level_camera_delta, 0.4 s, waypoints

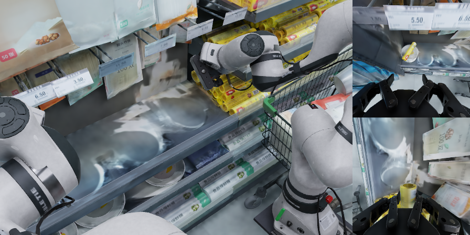R 92 781 1077, -36 72 60, -46 -69 56, 47. L -359 641 502, -32 86 39, 78 1 63, 89. Camera 1052, 0 68 73, 100 0 0

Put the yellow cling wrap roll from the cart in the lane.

R573504555504500509460 L500500500500500500501
